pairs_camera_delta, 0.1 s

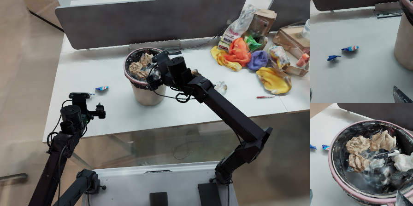R 9 -126 790, -50 -33 80, 82 -48 31, 87. L -284 9 802, -3 -51 86, 100 -3 1, 85. Camera 957, -1 -54 -84

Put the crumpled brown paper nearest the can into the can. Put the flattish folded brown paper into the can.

R: position x=+4 y=-1 z=-10 rotation rx=+2.0 ry=-0.2 rz=+0.1 grip=+1 | L: position x=+0 y=+1 z=+4 rotation rx=-0.6 ry=+0.3 rz=+0.0 grip=+1
